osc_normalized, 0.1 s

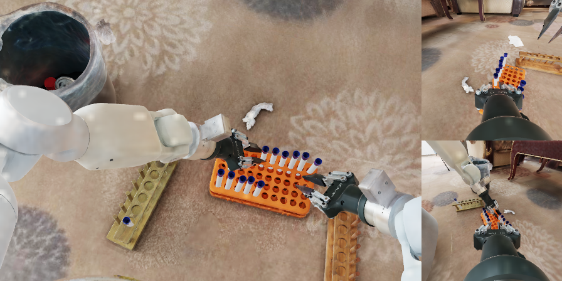R 451 -91 207, 28 64 -71, 92 -39 1, 24. L 534 6 68, 32 -62 -72, -89 -46 -1, 24. Camera 87 -15 1212, 36 12 -92, 31 -95 0

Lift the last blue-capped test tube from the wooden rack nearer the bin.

[0.000, 0.000, 0.000, 0.000, 0.000, 0.000, 0.50, -0.049, 0.067, 0.073, 0.026, 0.016, -0.023, 0.50]
